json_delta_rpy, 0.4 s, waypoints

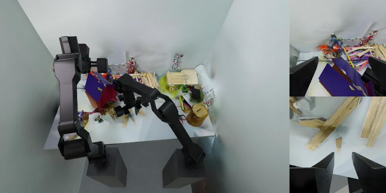R 243 80 50, -27 -14 -95, 48 -88 -1, 30. L 351 270 339, 75 -2 -66, -1 -100 2, 86. Camera -178 23 863, 56 -1 -83, 1 -100 2

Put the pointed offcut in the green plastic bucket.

{"right": {"position": {"x": -6.5, "y": 4.0, "z": -2.7}, "rotation": {"roll": -0.7, "pitch": -0.2, "yaw": -1.5}}, "left": {"position": {"x": -0.1, "y": 0.1, "z": 0.0}, "rotation": {"roll": 0.0, "pitch": -0.1, "yaw": 0.1}}}
